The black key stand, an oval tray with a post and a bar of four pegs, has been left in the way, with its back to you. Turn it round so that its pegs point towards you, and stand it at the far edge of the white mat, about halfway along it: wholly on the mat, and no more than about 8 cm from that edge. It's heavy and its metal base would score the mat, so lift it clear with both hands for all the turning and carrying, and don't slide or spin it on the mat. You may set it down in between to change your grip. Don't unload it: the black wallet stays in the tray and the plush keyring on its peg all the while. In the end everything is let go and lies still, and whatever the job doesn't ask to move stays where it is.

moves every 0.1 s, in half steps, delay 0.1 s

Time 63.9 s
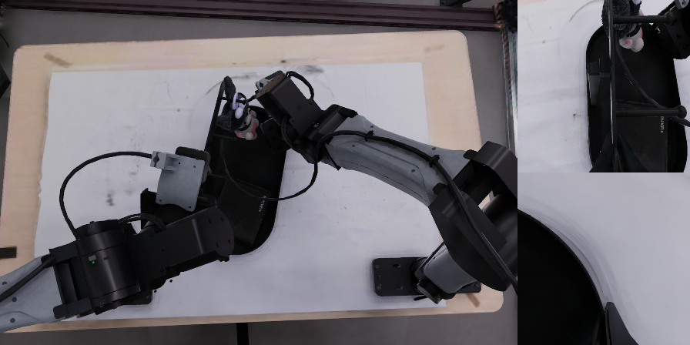C580 R512698311478590538587501549005 L479657273518579559597494478002

R499400510506502500496 L492406505508502503498
R505402508506502500496 L492412503508502501498
R507426509506504498496 L492436503508502501498
R507444509506504500496 L494452504508502501498
R507454509506504500496 L494462504508502501498
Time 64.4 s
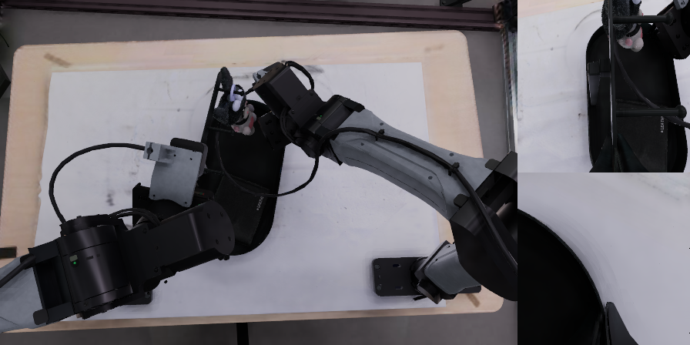C580 R511690311477590538587502550004 L478648274517579559598495479002

R507454509506504500496 L494464504508502499498
R507454509506504500496 L494464504508502499498
R507454509506504500496 L494466504508502499498
R507454509506504500496 L494464504508502499498
R507454509506504500496 L494464504508502499498
R505456510508504501496 L492466503508502501498
R503456512508504503496 L492466505510502501498
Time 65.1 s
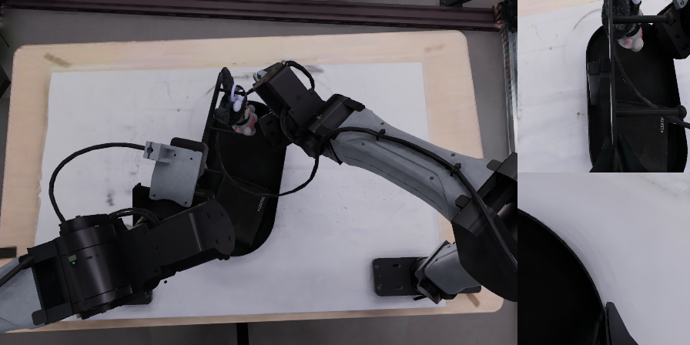C580 R512690310478590537587501550004 L479648273517580558597494478002

R503456512508504503496 L492466505510502501498
R503456512508504503496 L492466505510502501498
R503456514508504503496 L492466505510502501498
R503456514508504503496 L492466505510502501498
R501456514508504503496 L492466505510502501498
R501458514508504503496 L492470505510502501498
R503464512508504503496 L492474505508500501498
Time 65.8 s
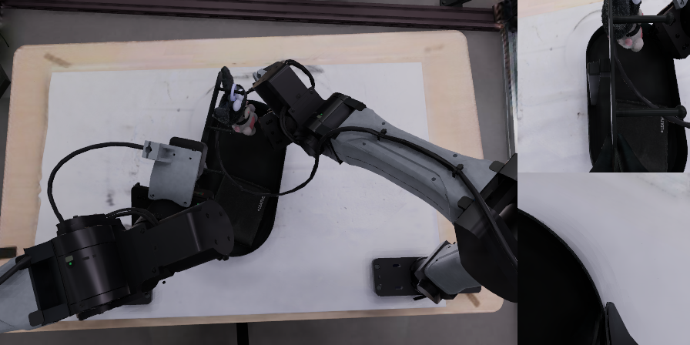C580 R511688311478590537587501550004 L478647273517579558597495478002

R507468511508504503496 L494480506508500501498
R507472511506502500496 L494482506506500498498
R507472511506502500496 L496482506506500498498
R507472511506502500496 L496484506506500498498
R507472511506502500496 L496484504506500498498
R509472511506504500496 L496484506506502498498
R511472511506506500496 L495484508506502498498
R517472511506512500496 L493484518506510498498
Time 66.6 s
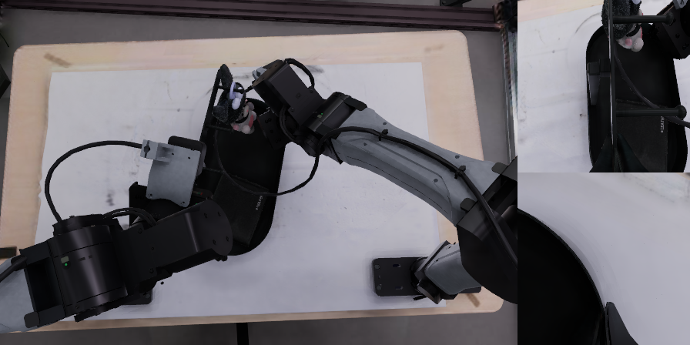C580 R511687311478590538587501549004 L478646274517579559597495477002

R525474512506520500496 L490486527506518498498
R535476511506532500496 L489490543506530498498
R545480509504540498496 L488494555504538496498
R552484506504546498496 L489498563504546496498
R554486502504550498496 L493500570504550496498
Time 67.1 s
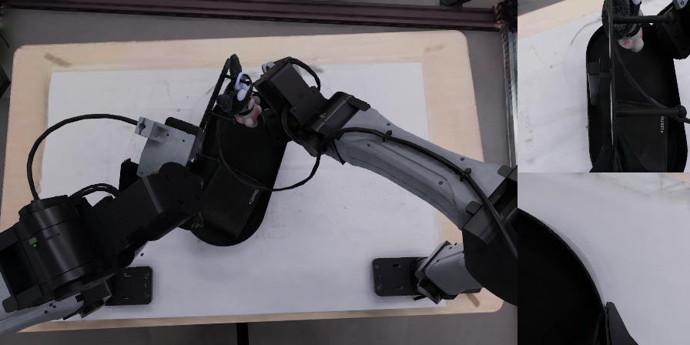C580 R515687312484590541595502532004 L476645281527579554592496460002

R554486500506552496496 L497500572504552496498
R554486496506554496496 L499500572504554496498
R555488490506556494496 L505502573504556496498
R551488486506556494496 L507500573504556496498
R543488483506556494496 L509498573504556496498
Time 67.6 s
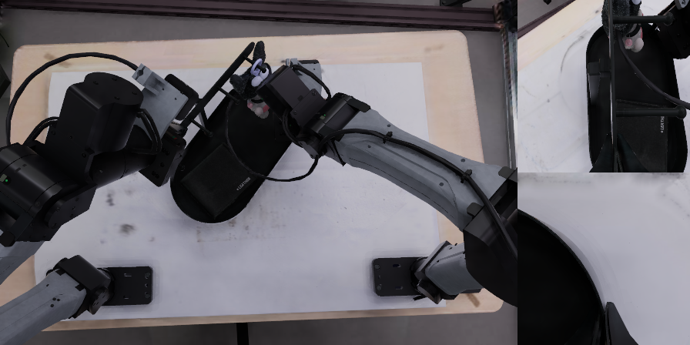C580 R522687311498590543600502500005 L474646295544580541574493433002

R541486483506556494496 L509498573506556496498
R535486482506558494496 L509498573504556496498
R527486484507556492496 L507498573504554496498
R519488483507556492496 L505500573504554496498
R515488483507556490496 L507502571504554494498
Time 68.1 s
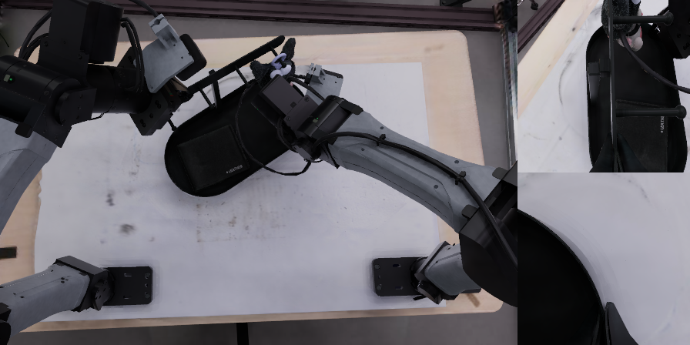C580 R526688307512591540594502466005 L476646309555580523547493412002

R511488481507556490496 L511504567505554492498
R510486479507556490496 L515504565505554492498
R508486476507554488496 L518502561503552492498
R506486474507554488496 L520502558503552492498
R506486476505546488496 L519504547503544492498
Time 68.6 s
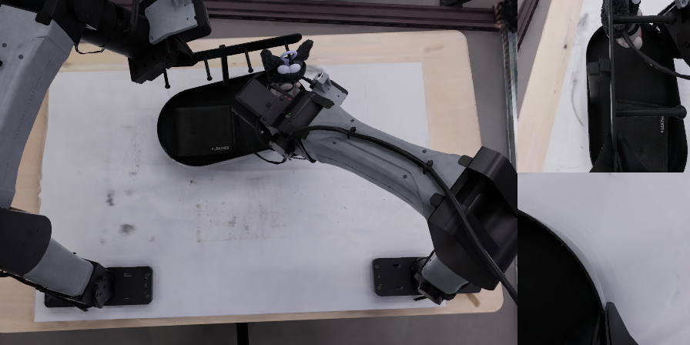C580 R524689305524591533577502437004 L478647323559581503515493401002

R506484476505538486496 L516504535501536492498
R510486479503526486496 L511508521499524490498
R513490483503516486496 L507510511499514490498
R517500487503510486496 L506522504499506490498
R519508491503506488496 L508530505499504492498
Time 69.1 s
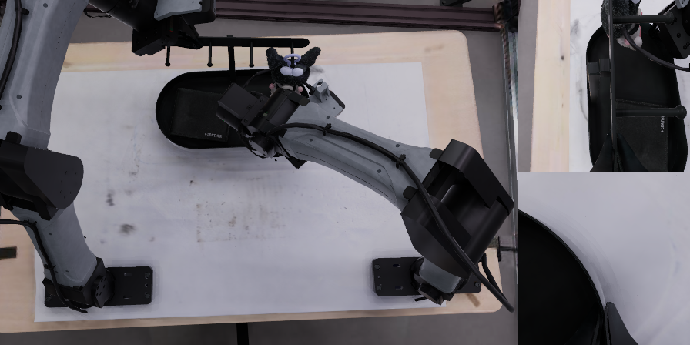C580 R523690303530591529567502426004 L479648327559580494500493400002

R519516493503504488496 L508536505499502492498
R516520495505504490496 L508534505501502492498
R512520499505504492496 L506532504500500494498
R510518503507502492496 L504526504502500494498
R506516500506502494496 L502522502
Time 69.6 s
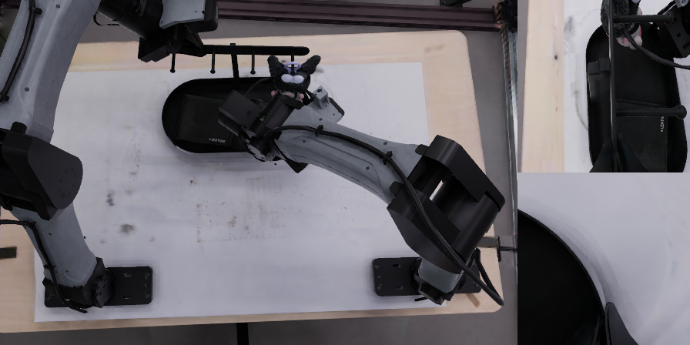C580 R524696301532591527566499425004 L480656328561579491498490400002

R506514498504500494496 L502520502500498496498
R506508498504502494496 L502514502
R506508496502502494496 L502512500
R504512494 L502518500
R504514494500502496496 L500520500498498496498
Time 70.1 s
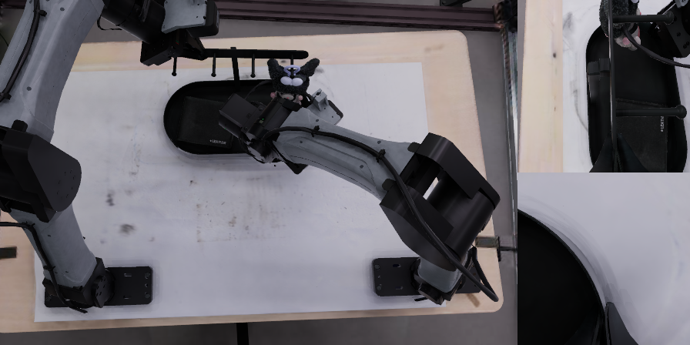C580 R524698301533591527566499425004 L480658328561579492498491400002

R503518492 L502524502496498498498
R501524488496500498496 L502530502494498498498
R501524488 L500530502494498498498
R503524488 L502530502494498498498
R501522488 L502530502492498497498
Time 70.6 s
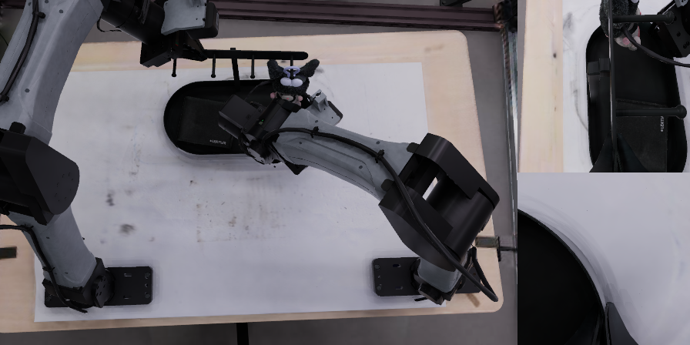C580 R524698301533591527566499425004 L480658327561579492498492400002

R501522488 L502530502492496497498
R503522488 L502528502492496497498
R503522488 L502528502492496497498
R503520488 L502528502492496497498
R503520486 L502528502490496497498
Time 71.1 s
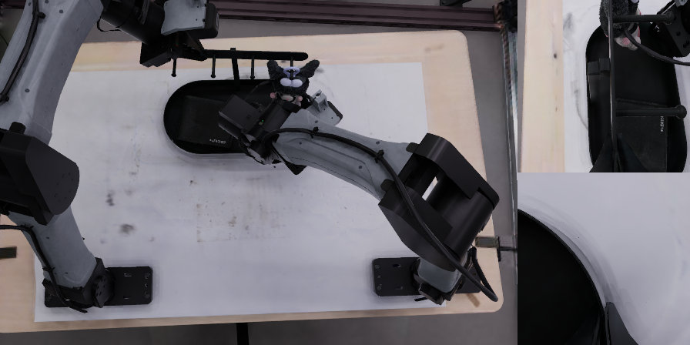C580 R524698301532591528565500424004 L480658327561579492497493400002

R503520486496500496496 L502528502490496497498
R503520486496500496496 L502528502490496497498
R503520488496500496496 L502528502490496497498
R505520488496500496496 L502528502490496497498
R505520488496500496496 L500528502492496499498
R509518485494500494532 L504514498492496495534
R513514481493500489532 L507498492493498489534
R515496481493500489522 L500484494493498489523
R520478479491500487500 L492468495495498490500
R520450479491500487500 L478452494493498489500
R520428477493500489500 L470440496495500490500
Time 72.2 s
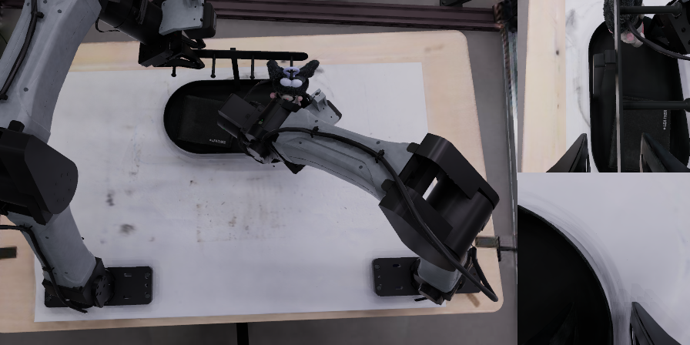C580 R523696302532591528565500424035 L477657329561579494499493400035

R529418466493500489500 L456440493499502490500
R539416453493500489500 L447446486503504492500
R553428438491498487500 L435456481508504495500
R557438430491498487500 L429454483516504497500
R551462437491498487500 L453456483516506495500
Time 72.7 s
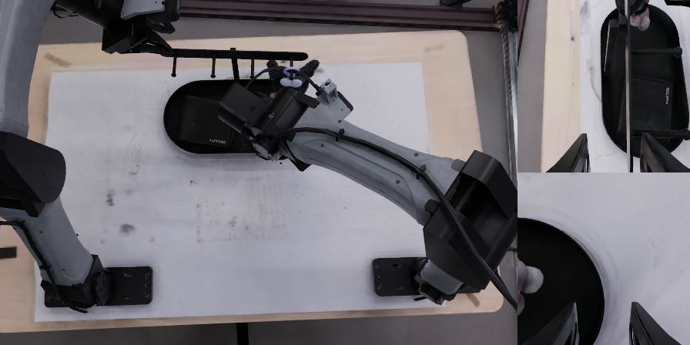C580 R525680299529591530566504425035 L464651332560580499501498400035

R555472434489500485500 L451452478520506497500
R555478434489500485500 L453456479522508498500
R553484438489500485500 L457462481518506497500
R550482441491500487500 L459464487520506497500
R546486445491500489500 L469466488520506495500
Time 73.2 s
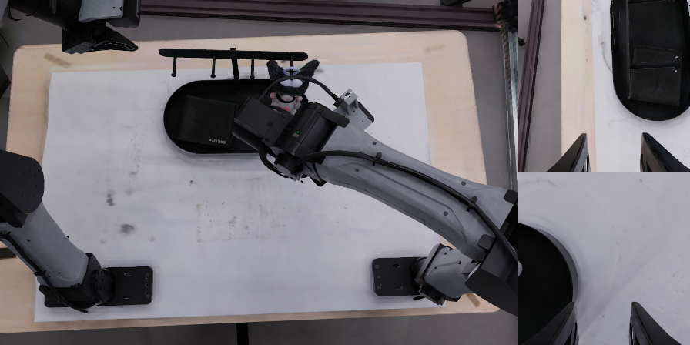C580 R531674292528591531566504425035 L452648332558581508499510401035

R544490445491500487500 L473468486518506495500
R542492449491500489500 L477466488518504495500
R535498458491500487500 L489468491514504495500
R535500460491500487500 L495470490515504493500
R533502462489500487500 L497472490513504493500
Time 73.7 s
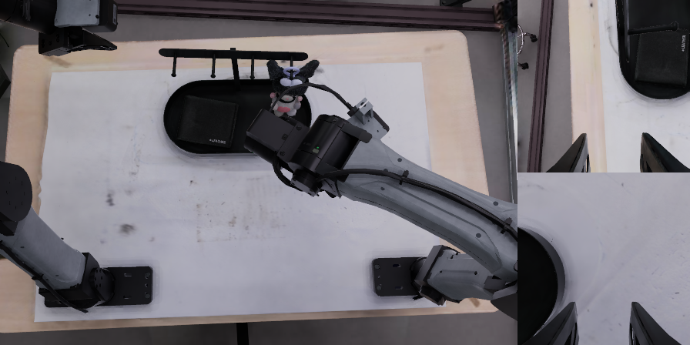C580 R534671288528591531567505426035 L446647331556582513498517402035

R533502460491500487500 L495470490513504493500
R533500460491500489500 L493468491515502493500
R533500460491500489500 L495468492515502493500
R533500462491500487500 L497470490513502493500
R529502466491500487500 L503468492511502493500
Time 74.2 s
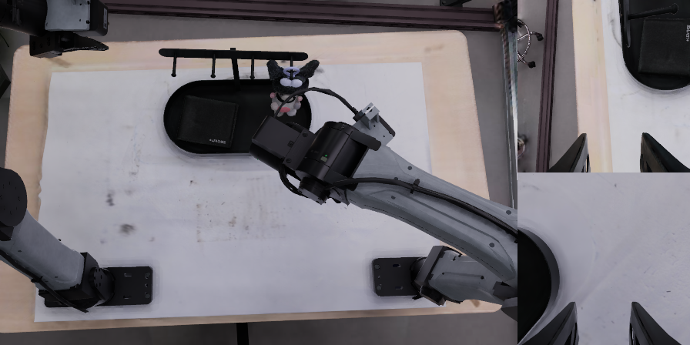C580 R535670286527591532567506426035 L442646331555582517497522402035

R526506470489500487500 L507472490509504493500
R526508472489500487500 L511472489507502492500
R526508472489500487500 L511472489505502492500
R526508472489500487500 L511472489505502492500
R526508472489500487500 L511472489505502492500
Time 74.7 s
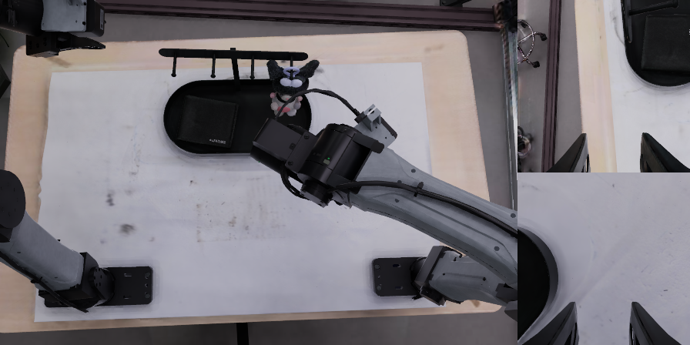C580 R535669285527591532567506426035 L441646332555582517496523403035

R526508472489500487500 L511472489505502492500
R522506475491500489500 L511472489505500490500
R513502483494500494500 L513472489505500490500
R507500490 L513472489505500490500
R504500494 L513472489505500490500
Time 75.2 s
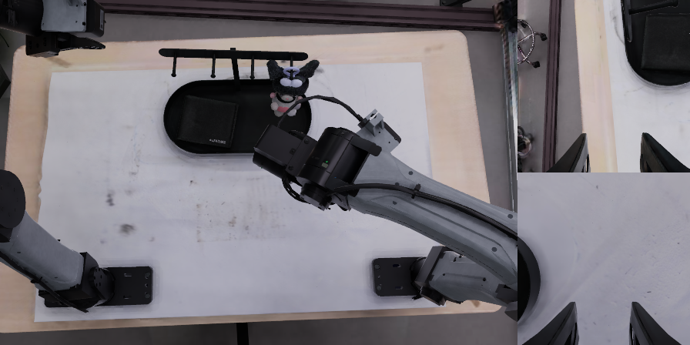C580 R538670282531591529567500426035 L441646332555582517496524403035

R504502496 L513472489505500490500
R502502496 L513472487505500490500
R502502496 L513472487503502490500
L513470487505502490500
L513470489505500490500
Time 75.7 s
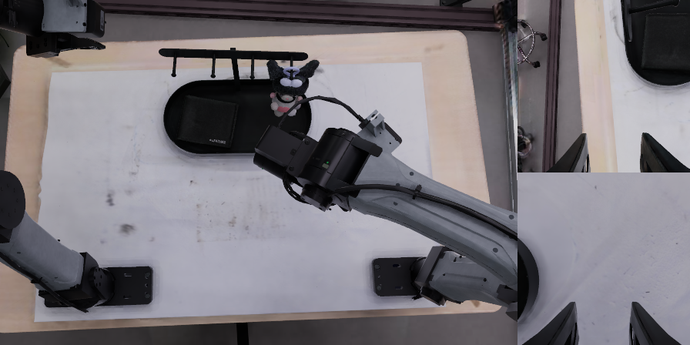C580 R539670282532591528567499426035 L441647332555582518496524403035

L513470489503500490500
L513470489503500490500
L513470489503500490500
L513470489505500490500
L513470489505500490500
L513470489505500490500
L513470489505500490500
L513470489505502490500
L513472489503502492500
L511480491501500492500
L511486493499500492500
